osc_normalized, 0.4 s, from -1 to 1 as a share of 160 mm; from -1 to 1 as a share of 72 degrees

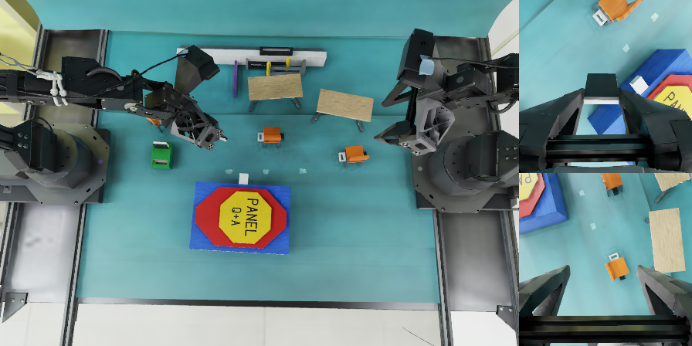R 32 -219 275, 5 52 -85, 95 -29 -12, 66. L 43 103 175, 4 -48 -88, -63 -69 35, 32. Camera -205 1 869, 22 0 -97, 2 -100 0

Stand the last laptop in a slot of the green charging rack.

[-0.068, -0.234, -0.216, -0.022, -0.076, 0.177, -0.98, -0.136, 0.492, -0.355, 0.221, 0.111, 0.300, 0.38]
